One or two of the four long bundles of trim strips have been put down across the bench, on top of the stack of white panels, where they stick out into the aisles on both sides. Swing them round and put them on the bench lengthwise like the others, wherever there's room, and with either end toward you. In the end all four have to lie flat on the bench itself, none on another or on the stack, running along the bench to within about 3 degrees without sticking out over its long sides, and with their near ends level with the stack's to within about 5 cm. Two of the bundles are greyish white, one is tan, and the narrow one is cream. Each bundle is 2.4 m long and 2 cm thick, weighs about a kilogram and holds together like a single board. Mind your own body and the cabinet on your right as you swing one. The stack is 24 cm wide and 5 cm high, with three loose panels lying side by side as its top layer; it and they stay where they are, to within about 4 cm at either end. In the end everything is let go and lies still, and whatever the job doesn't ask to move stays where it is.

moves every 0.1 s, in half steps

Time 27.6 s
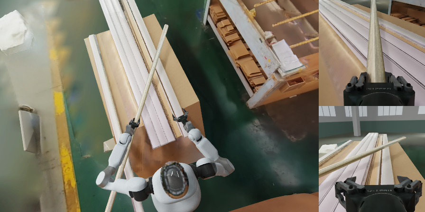C567 R513881398456530585589500546102e606884270 L420915393520555581597499477043e377859246

L428498547500478502490e502498527
L428500547500478502490
L433502544500478502490
L429500543500476502490
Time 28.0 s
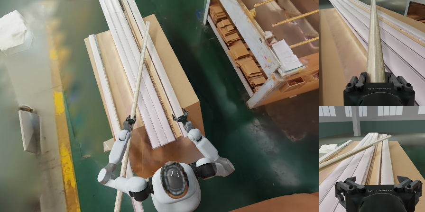C567 R513881398456530585589500546102e606884270 L410915400509555583599499490043e379860251

L427496543500478502490
L429496543502478502490
L433498540502480502490e506496536
L436500539500480502490e506492538
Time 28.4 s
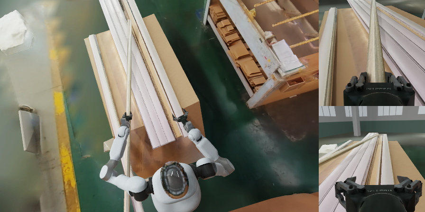C567 R513881398456530585589500546102e606884270 L396915410495555584600499506043e382862258

L436498537499482504490
L443500534500482502490
L446502531500482502490
L444498530500482502490
